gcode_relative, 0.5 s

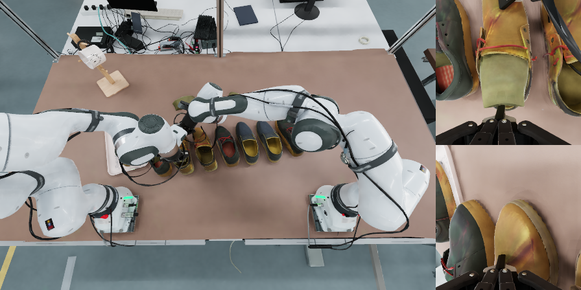R 327 240 71, -37 60 -71, 9 -74 -67, 0. L 168 212 146, -3 -1 -100, 20 -98 0, 0. Camera -48 16 931, 35 1 -94, 0 -100 -1

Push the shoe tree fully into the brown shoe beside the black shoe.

T2 G91 G1 X2.3 Y0.8 Z-9.1 A0.1 B-0.7 C-0.1 S0.1
